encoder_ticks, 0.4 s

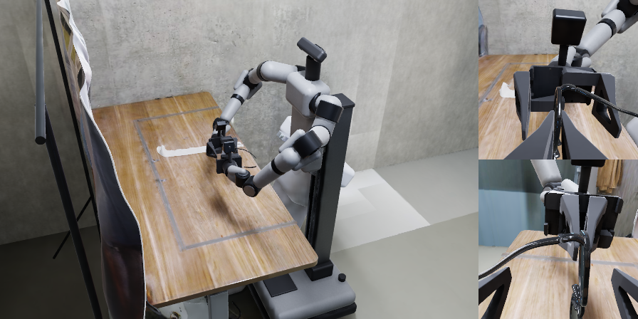R joints -14 64 -46 -115 40 -28 -50, 345 -22 189, 1 100 0, 100 -1 6, 89. L joints 59 151 49 -120 101 -51 -49, 362 -1 211, -11 -99 0, -99 11 0, 6. Camera 856 1487 1252, -29 -77 -56, -94 35 0
1889,2772,1530,738,2504,1730,1482,89,2721,3761,2604,680,3193,1468,1494,6

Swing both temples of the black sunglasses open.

1872,2813,1521,694,2519,1740,1498,89,2721,3761,2604,680,3193,1468,1494,0
